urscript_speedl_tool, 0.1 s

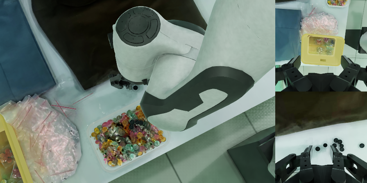R 2 821 228, 0 100 0, 96 0 28, 38. L -302 541 47, 1 100 -1, 49 -1 -87, 85. Camera 854, 0 97 24, 100 0 0

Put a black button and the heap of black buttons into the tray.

speedl(in_tool([-0.002, -0.001, 0.013, 0.00, 0.00, 0.00]), a=5) # right
rq_move(141) # right
speedl(in_tool([0.000, 0.000, 0.000, 0.00, 0.00, 0.00]), a=5) # left
rq_move(0) # left
